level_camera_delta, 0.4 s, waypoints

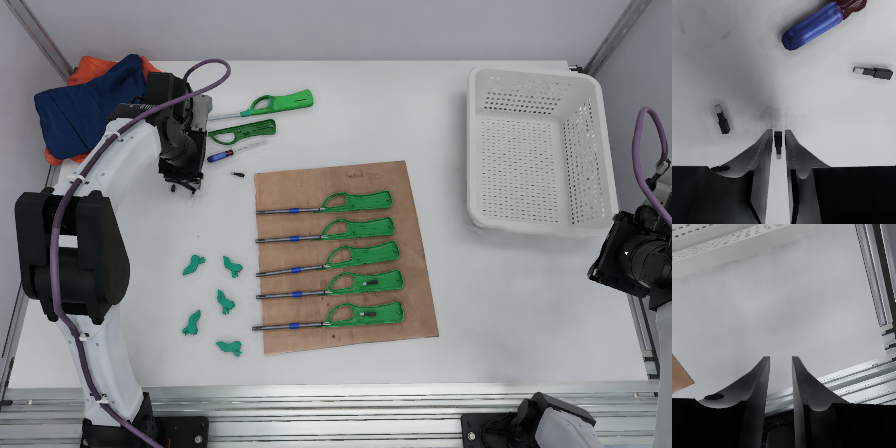R 407 685 221, 19 87 45, 92 -1 -39, 20. L -267 837 445, 5 95 30, 99 0 -14, 6. Camera 870, 1 92 39, 100 -1 0

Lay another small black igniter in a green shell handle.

R500500500500500500499 L642452437504563497494
